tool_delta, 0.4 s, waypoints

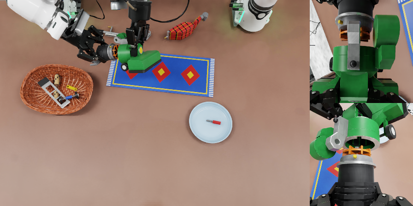R -205 758 475, 71 68 -19, -20 -7 -98, 61. L -78 704 450, -12 75 -65, 38 64 67, 41. Camera 1039, -2 94 33, 100 2 0

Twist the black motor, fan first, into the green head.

R512502513499501500460 L500500500500500500460
